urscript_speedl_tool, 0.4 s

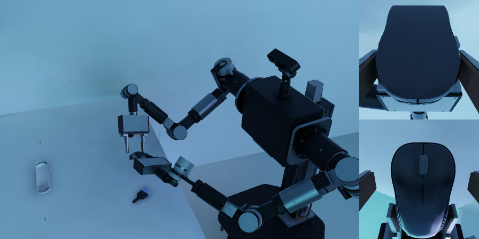R -209 1144 1415, 6 75 -65, 84 31 44, 73. L -180 1136 1367, -51 22 83, -85 -31 -44, 56. Base. Camera 1255, 0 56 83, 100 0 0

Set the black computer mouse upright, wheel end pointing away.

speedl(in_tool([0.003, -0.001, 0.019, 0.00, 0.01, 0.00]), a=5) # right
rq_move(0) # right
speedl(in_tool([0.000, 0.000, 0.000, 0.00, 0.00, 0.00]), a=5) # left
rq_move(83) # left
set_base([0.000, 0.000, 0.000])
